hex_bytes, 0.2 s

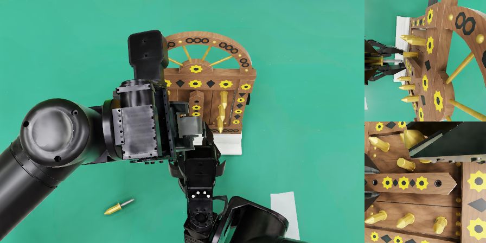R 26 746 416, 0 17 99, 100 -1 0, 25. L 1 634 350, 23 87 43, 97 -26 0, 10. Camera 832, 0 86 50, 100 0 0

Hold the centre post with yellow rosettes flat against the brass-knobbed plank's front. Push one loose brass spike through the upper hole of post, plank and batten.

80C7E980B800800800FFF81D88981A800800800FFF
